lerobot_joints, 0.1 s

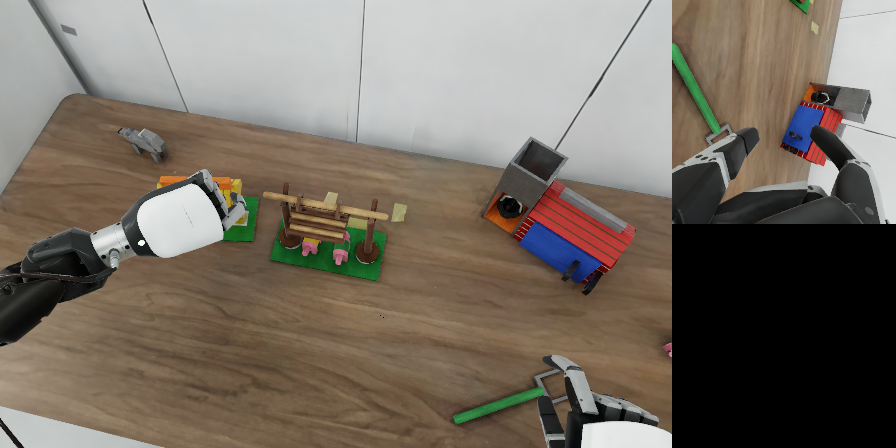R joints 24 -30 6 -42 -62 15 -6, 328 -259 174, 73 19 -65, 64 15 76, 44, tips -10 123 180, -8 188 174, -12 129 110, -34 125 105, -51 127 109. L joints -26 53 -36 -5 92 -9 19, 506 211 141, 75 6 -66, 15 -99 8, 29, tips 53 131 170, 49 182 163, 41 132 105, 62 129 97, 78 128 96. Camera 169 -42 764, 46 10 -88, 22 -98 0
{"right_j1.pos": 23.8, "right_j2.pos": -29.5, "right_j3.pos": 5.6, "right_j4.pos": -42.3, "right_j5.pos": -62.3, "right_j6.pos": 15.2, "right_j7.pos": -6.3, "right_grip.pos": 43, "right_thumb_x.pos": -10.2, "right_thumb_y.pos": 122.7, "right_thumb_z.pos": 179.9, "right_index_x.pos": -7.6, "right_index_y.pos": 187.7, "right_index_z.pos": 173.8, "right_middle_x.pos": -12.3, "right_middle_y.pos": 129.2, "right_middle_z.pos": 110.4, "right_ring_x.pos": -34.0, "right_ring_y.pos": 124.9, "right_ring_z.pos": 104.8, "right_little_x.pos": -50.7, "right_little_y.pos": 126.9, "right_little_z.pos": 108.9, "left_j1.pos": -26.2, "left_j2.pos": 53.0, "left_j3.pos": -35.8, "left_j4.pos": -4.5, "left_j5.pos": 92.4, "left_j6.pos": -9.3, "left_j7.pos": 19.2, "left_grip.pos": 29, "left_thumb_x.pos": 52.9, "left_thumb_y.pos": 131.2, "left_thumb_z.pos": 169.9, "left_index_x.pos": 48.8, "left_index_y.pos": 181.8, "left_index_z.pos": 163.5, "left_middle_x.pos": 40.7, "left_middle_y.pos": 131.6, "left_middle_z.pos": 105.3, "left_ring_x.pos": 62.3, "left_ring_y.pos": 128.6, "left_ring_z.pos": 97.4, "left_little_x.pos": 77.9, "left_little_y.pos": 128.0, "left_little_z.pos": 96.0}

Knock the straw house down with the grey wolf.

{"right_j1.pos": 23.8, "right_j2.pos": -29.5, "right_j3.pos": 5.6, "right_j4.pos": -42.3, "right_j5.pos": -62.3, "right_j6.pos": 15.2, "right_j7.pos": -6.3, "right_grip.pos": 50, "right_thumb_x.pos": -10.1, "right_thumb_y.pos": 123.1, "right_thumb_z.pos": 179.8, "right_index_x.pos": -7.5, "right_index_y.pos": 187.2, "right_index_z.pos": 173.7, "right_middle_x.pos": -12.3, "right_middle_y.pos": 129.2, "right_middle_z.pos": 110.4, "right_ring_x.pos": -34.0, "right_ring_y.pos": 124.9, "right_ring_z.pos": 104.8, "right_little_x.pos": -50.7, "right_little_y.pos": 126.9, "right_little_z.pos": 108.9, "left_j1.pos": -27.5, "left_j2.pos": 53.9, "left_j3.pos": -33.9, "left_j4.pos": -3.5, "left_j5.pos": 90.6, "left_j6.pos": -9.4, "left_j7.pos": 15.8, "left_grip.pos": 36, "left_thumb_x.pos": 52.8, "left_thumb_y.pos": 131.8, "left_thumb_z.pos": 169.8, "left_index_x.pos": 48.8, "left_index_y.pos": 181.8, "left_index_z.pos": 163.5, "left_middle_x.pos": 40.7, "left_middle_y.pos": 131.6, "left_middle_z.pos": 105.2, "left_ring_x.pos": 62.3, "left_ring_y.pos": 128.6, "left_ring_z.pos": 97.3, "left_little_x.pos": 77.9, "left_little_y.pos": 128.0, "left_little_z.pos": 95.8}
